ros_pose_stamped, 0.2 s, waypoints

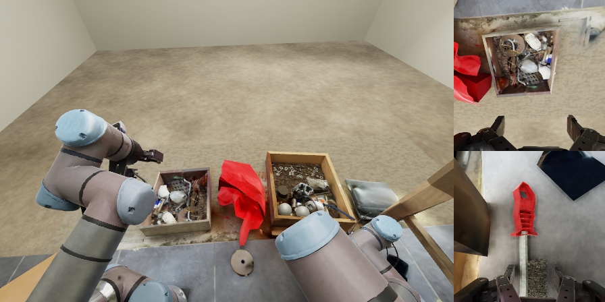R 210 -445 16, 1 -8 -100, -100 -9 0, 57. L 375 370 423, 48 1 -88, -3 100 0, 87. Camera -47 60 922, 69 4 -72, 4 -100 -2
right_pose: {position: {x: 0.2104, y: -0.4453, z: 0.0157}, orientation: {x: 0.738, y: -0.674, z: 0.029, w: 0.026}}
right_gripper: {position: 0.0573}
left_pose: {position: {x: 0.3753, y: 0.3702, z: 0.4225}, orientation: {x: -0.015, y: 0.969, z: 0.003, w: 0.248}}
left_gripper: {position: 0.0872}

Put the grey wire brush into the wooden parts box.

right_pose: {position: {x: 0.2121, y: -0.4442, z: 0.0189}, orientation: {x: 0.740, y: -0.671, z: 0.032, w: 0.029}}
right_gripper: {position: 0.0175}
